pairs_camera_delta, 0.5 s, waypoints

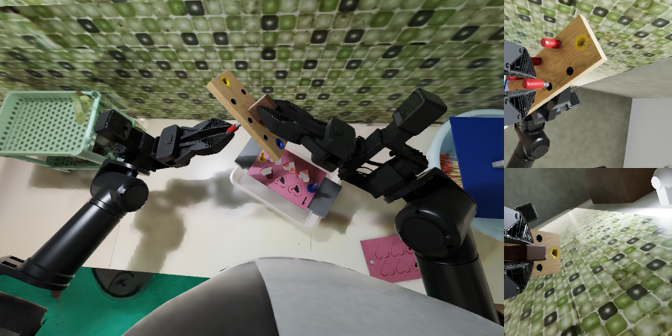R 23 -108 339, -88 -48 1, 36 -65 67, 18. L -46 -73 377, 91 -18 -37, 1 91 -42, 12. Camera 607, -6 -26 -96

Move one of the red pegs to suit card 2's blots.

R: position x=+0 y=+0 z=+0 rotation rx=+0.1 ry=+0.1 rz=+0.0 grip=-18 | L: position x=+5 y=+4 z=+2 rotation rx=+0.3 ry=-0.6 rz=-0.3 grip=-12
